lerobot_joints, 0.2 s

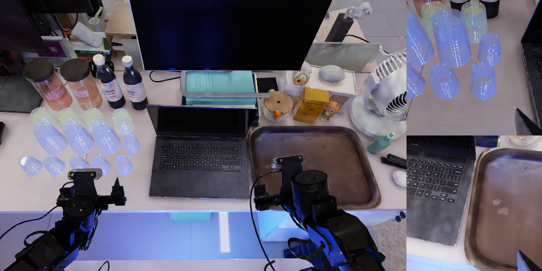R joints 20 45 47 -46 6 7, 243 -236 189, 69 13 -72, 18 -98 -1, 87. L joints -33 42 21 -9 -32 -16, 268 234 136, 88 2 -47, 2 -100 -1, 87. Camera -4 -29 847, 51 -3 -86, -1 -100 2
{"right_j1.pos": 19.5, "right_j2.pos": 45.4, "right_j3.pos": 47.2, "right_j4.pos": -46.0, "right_j5.pos": 5.9, "right_j6.pos": 6.8, "right_grip.pos": 100, "left_j1.pos": -33.0, "left_j2.pos": 41.8, "left_j3.pos": 21.3, "left_j4.pos": -9.3, "left_j5.pos": -31.6, "left_j6.pos": -15.6, "left_grip.pos": 99}

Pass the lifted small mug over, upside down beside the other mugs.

{"right_j1.pos": 19.4, "right_j2.pos": 45.6, "right_j3.pos": 47.6, "right_j4.pos": -46.8, "right_j5.pos": 6.4, "right_j6.pos": 7.0, "right_grip.pos": 100, "left_j1.pos": -33.1, "left_j2.pos": 42.0, "left_j3.pos": 21.4, "left_j4.pos": -9.8, "left_j5.pos": -31.9, "left_j6.pos": -15.8, "left_grip.pos": 100}
